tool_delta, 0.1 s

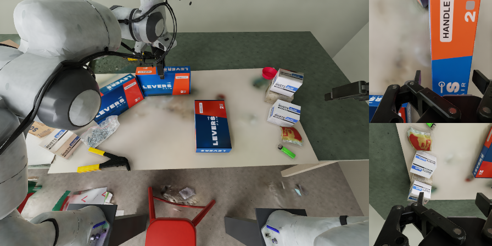R 439 328 266, 1 89 45, -100 1 1, 88. L -118 555 623, -1 100 -5, -1 5 100, 88. Camera 702, -1 87 50, 100 1 0

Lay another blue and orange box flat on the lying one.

R500500500500500500499 L497503515499499497500
